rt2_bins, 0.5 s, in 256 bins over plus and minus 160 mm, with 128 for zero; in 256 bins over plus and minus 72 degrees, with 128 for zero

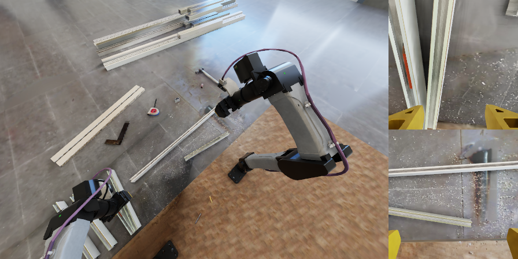R 269 -361 314, 44 -1 -90, -3 -100 0, 92. L 298 272 99, -1 1 -100, 13 -99 -2, 49. Camera 128 -32 729, 32 -30 -90, -68 -74 0

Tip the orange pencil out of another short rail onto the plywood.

0 128 128 128 128 128 128 1 192 166 116 128 129 125 121
